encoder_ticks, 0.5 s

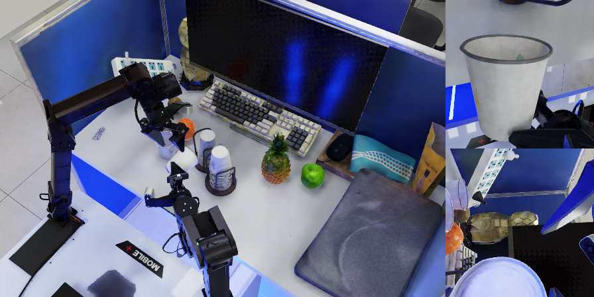R joints 57 93 21 77 6 -88, 244 26 176, 64 77 6, 0 -8 100, 58. L joints -33 106 117 -90 21 -31, 278 53 240, -5 -40 -92, -6 -91 40, 83. Camera -294 -497 1241, 51 33 -79, 55 -84 0
2695,3107,2291,2920,2119,1045,58,1676,3257,3385,1026,2284,1700,83

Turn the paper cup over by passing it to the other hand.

2695,3107,2290,2920,2119,1045,56,1649,3240,3257,1147,2280,1672,82
